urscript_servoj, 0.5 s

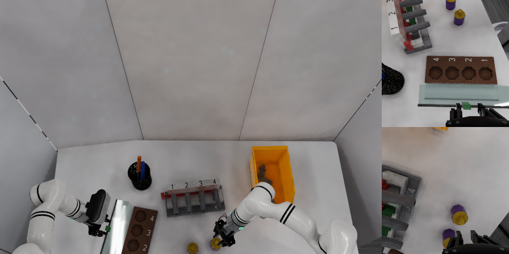R joints 58 97 -128 -68 -98 -77 290, 302 -47 104, -16 30 -94, -89 -45 0, 24. L joints -46 -71 130 37 76 80 293, 354 344 118, -6 -28 -96, -98 21 0, 31. Camera 56 58 1359, 48 -2 -88, -3 -100 0
servoj([1.0099, 1.6876, -2.2365, -1.1891, -1.7181, -1.3387, 5.0607]) # right
rq_move(156) # right
servoj([-0.8041, -1.2419, 2.2672, 0.6431, 1.3184, 1.3976, 5.1053]) # left
rq_move(126) # left

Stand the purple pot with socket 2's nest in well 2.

rq_move(151) # right
servoj([-0.8019, -1.2102, 2.2167, 0.6762, 1.3443, 1.4394, 5.0807]) # left
rq_move(124) # left
